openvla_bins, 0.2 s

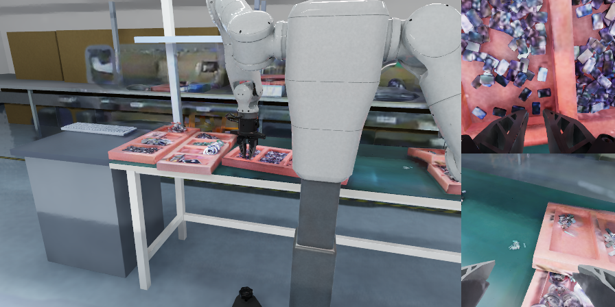R 753 -57 1081, -5 32 95, 100 -3 7, 79. L 65 11 1278, 0 95 32, 85 16 -49, 14. Camera 464, 0 -95 -32

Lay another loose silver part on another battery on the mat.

128 128 128 128 128 128 255 127 131 129 128 128 128 41
